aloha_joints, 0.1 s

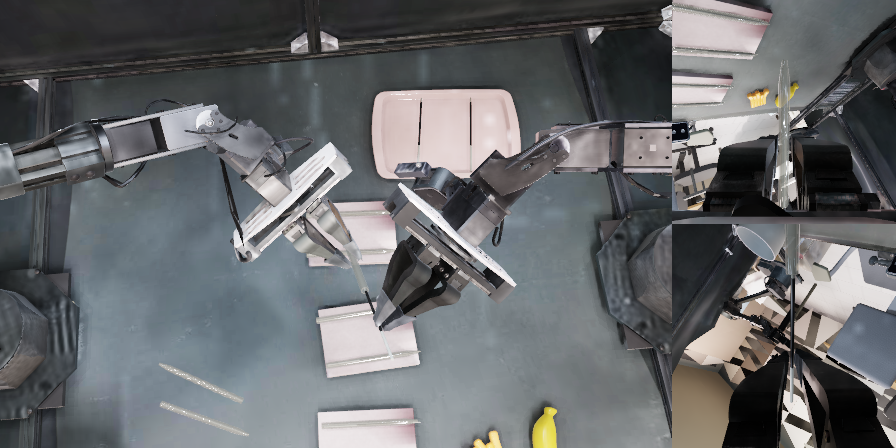R joints -10 -14 26 65 47 60, -67 -37 300, -54 72 -43, -46 -68 -56, 2. L joints 22 5 14 -57 54 -62, 23 -11 209, -51 -61 -60, 49 -78 38, 7. Camera -184 14 937, 32 -2 -95, -10 -100 -1
[0.385, 0.094, 0.250, -0.995, 0.944, -1.091, 0.12, -0.179, -0.252, 0.450, 1.140, 0.817, 1.041, 0.03]

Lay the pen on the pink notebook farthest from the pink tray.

[0.385, 0.094, 0.250, -0.995, 0.944, -1.091, 0.00, -0.189, -0.247, 0.456, 1.149, 0.822, 1.027, 0.00]
